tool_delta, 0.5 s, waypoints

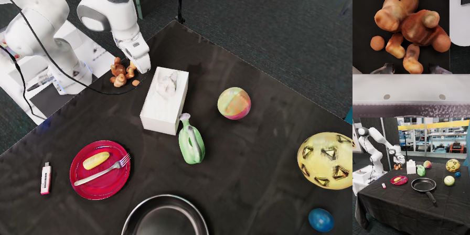R -169 673 591, 0 100 0, -60 0 80, 60. Camera 716, -1 89 46, 100 1 0

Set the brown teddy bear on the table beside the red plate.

R500500508500500500460
